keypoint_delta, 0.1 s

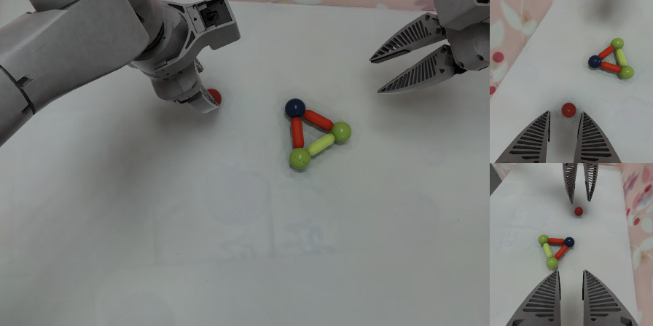R 276 682 316, -50 86 -9, -17 0 99, 42. L 5 731 303, 29 95 12, 37 1 -93, 55. Camera 799, 9 97 24, 100 -9 0

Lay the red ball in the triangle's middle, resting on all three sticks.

R500500500501500496499500504 L506524500502500495498501503
